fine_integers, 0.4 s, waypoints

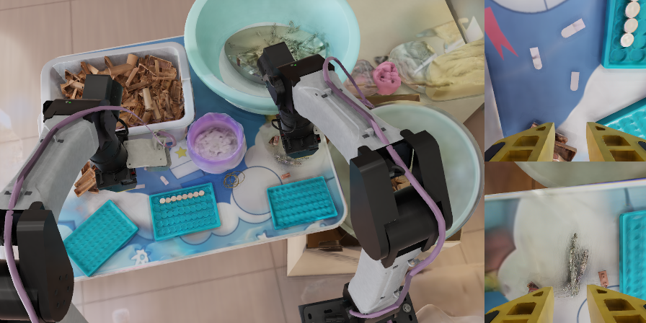R 337 -189 79, 3 -17 -98, -100 0 -3, 23. L 334 158 69, 2 -3 -100, -100 -5 -2, 23. Camera -1 -12 857, 38 -7 -92, -18 -98 0
33731,-18931,7883,21422,-21491,2174,2277,33449,15792,6851,22747,-21551,545,2261

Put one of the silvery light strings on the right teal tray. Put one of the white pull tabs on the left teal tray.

33167,-18475,5741,20572,-21967,1682,2312,33199,15161,4738,22033,-22368,11,2232
